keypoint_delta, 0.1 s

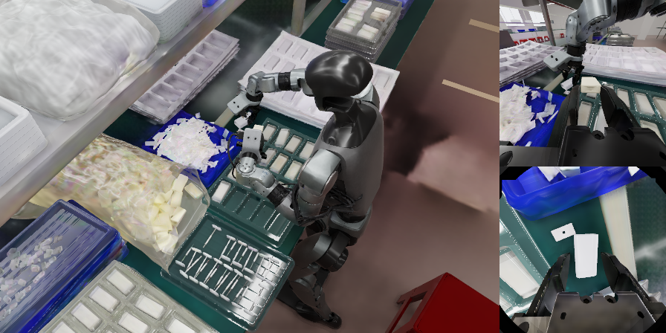R -18 1045 1001, -27 96 -2, -61 -15 78, 46. L 20 945 833, 19 14 97, 98 4 -20, 28. Camera 1070, 0 80 60, 100 0 0

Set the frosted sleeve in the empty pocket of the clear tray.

R497510498505501501498499506 L500500500473499506527501495
